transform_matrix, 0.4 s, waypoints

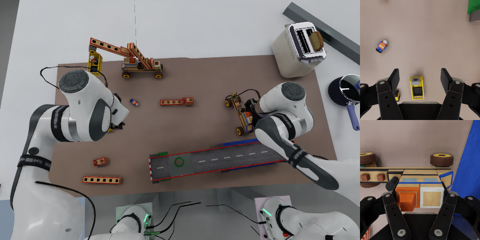R 509 -223 121, 1 -1 -100, -97 -24 0, 64. L 517 379 226, 0 0 -100, -100 -7 0, 68. Camera 324 140 934, 23 -2 -97, -5 -100 1
right matrix: 0.244 -0.970 0.006 0.509 -0.970 -0.244 -0.005 -0.223 0.007 -0.005 -1.000 0.121; gripper: 0.064
left matrix: 0.068 -0.998 -0.001 0.517 -0.998 -0.068 -0.002 0.379 0.002 0.001 -1.000 0.226; gripper: 0.068

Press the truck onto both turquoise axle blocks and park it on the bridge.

right matrix: 0.252 -0.968 0.002 0.502 -0.968 -0.252 -0.005 -0.227 0.005 -0.001 -1.000 0.126; gripper: 0.024
left matrix: 0.069 -0.998 -0.001 0.517 -0.998 -0.069 -0.003 0.379 0.003 0.001 -1.000 0.226
